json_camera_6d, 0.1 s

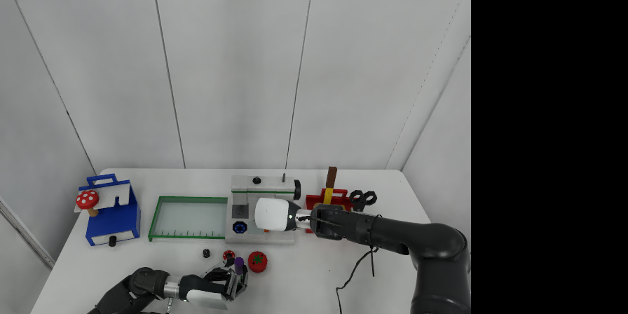R 102 204 902, 3 54 84, -100 -1 4, 29, tips -59 127 173, -54 179 166, -41 122 106, -59 127 97, -85 124 93. L 8 280 760, 59 -54 60, 81 41 -43, 23, tips -6 131 184, -6 174 180, 5 124 115, 24 130 113, 45 130 116. Camera 828, -1 -74 -67
{"right": {"position": [0.102, 0.204, 0.902], "rotation": [-0.030, 0.841, -0.540, -0.999, -0.011, 0.038], "gripper": 0.029, "thumb": [-0.059, 0.127, 0.173], "index": [-0.054, 0.179, 0.166], "middle": [-0.041, 0.122, 0.106], "ring": [-0.059, 0.127, 0.097], "little": [-0.085, 0.124, 0.093]}, "left": {"position": [0.008, 0.280, 0.760], "rotation": [0.020, -0.736, -0.677, 0.805, 0.413, -0.425], "gripper": 0.023, "thumb": [-0.006, 0.131, 0.184], "index": [-0.006, 0.174, 0.180], "middle": [0.005, 0.124, 0.115], "ring": [0.024, 0.130, 0.113], "little": [0.045, 0.130, 0.116]}}

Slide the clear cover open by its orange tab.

{"right": {"position": [0.101, 0.202, 0.902], "rotation": [-0.035, 0.847, -0.530, -0.999, -0.019, 0.035], "gripper": 0.036, "thumb": [-0.059, 0.128, 0.173], "index": [-0.054, 0.179, 0.166], "middle": [-0.041, 0.122, 0.106], "ring": [-0.058, 0.127, 0.097], "little": [-0.085, 0.124, 0.093]}, "left": {"position": [0.008, 0.280, 0.760], "rotation": [0.019, -0.735, -0.677, 0.805, 0.413, -0.425], "gripper": 0.000, "thumb": [-0.006, 0.130, 0.185], "index": [-0.006, 0.174, 0.180], "middle": [0.005, 0.124, 0.115], "ring": [0.024, 0.130, 0.113], "little": [0.045, 0.130, 0.116]}}
